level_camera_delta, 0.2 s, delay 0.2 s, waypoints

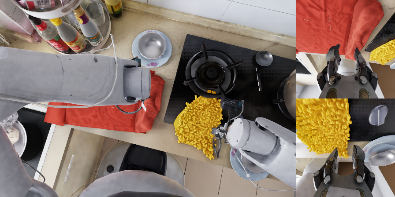R 275 745 -15, 1 100 3, 97 -1 -25, 45. L -42 710 120, 0 100 2, 100 0 1, 43. Camera 807, 0 99 16, 100 0 0

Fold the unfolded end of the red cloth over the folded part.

R500500500500500500501 L527504501499504500501
